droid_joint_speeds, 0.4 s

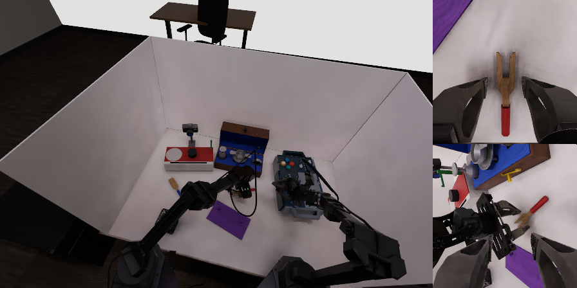R joints -20 1 48 -105 -51 133, 356 -245 183, 49 64 -59, -24 -56 -79, 41. L joints -46 58 -35 2 72 -155, 388 -89 16, -4 8 -100, 94 33 -1, 46. Camera -66 26 987, 63 3 -78, 9 -100 3

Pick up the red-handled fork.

[0.00, 0.00, 0.00, 0.00, 0.00, 0.00, 0.39, 0.00, 0.00, 0.00, 0.00, 0.00, 0.00, 0.98]
